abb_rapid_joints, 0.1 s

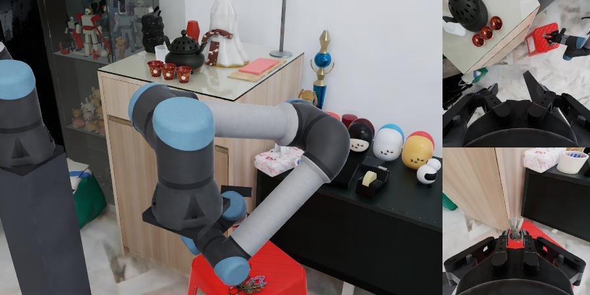R joints -213 16 126 -262 -55 -45, 390 -175 141, 66 26 -71, 37 -93 0, 26. L joints -205 -106 109 -91 -89 15, 390 222 760, -2 2 -100, -64 -77 0, 85. Camera -674 -705 1048, 77 43 -48, 48 -87 0
T_ROB_R: MoveAbsJ [-213.0,16.0,126.1,-262.1,-54.6,-45.0], vmax, fine, tool0;
T_ROB_R: g_MoveTo 25.9;
T_ROB_L: MoveAbsJ [-204.8,-106.1,109.3,-91.4,-89.3,15.2], vmax, fine, tool0;
T_ROB_L: g_MoveTo 84.9;

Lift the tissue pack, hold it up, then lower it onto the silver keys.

T_ROB_R: g_MoveTo 0.0;
T_ROB_L: MoveAbsJ [-207.6,-95.2,100.5,-93.7,-87.0,12.8], vmax, fine, tool0;
